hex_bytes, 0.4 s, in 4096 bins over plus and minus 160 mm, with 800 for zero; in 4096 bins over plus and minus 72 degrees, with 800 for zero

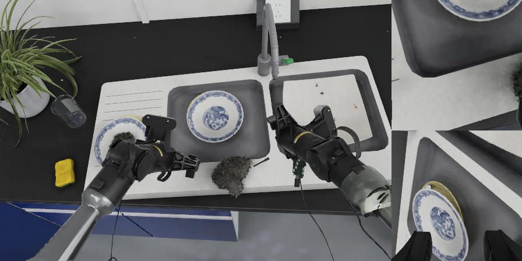R 86 707 387, -31 67 68, 32 74 -58, 35. L -164 690 321, 15 90 41, 95 -2 -30, 90. Camera 855, -14 86 49, 99 16 0

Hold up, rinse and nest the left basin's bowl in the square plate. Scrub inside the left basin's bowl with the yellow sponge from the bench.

62B6B6ADC6AD6B164FA2E7101AE76988F8536F61C9
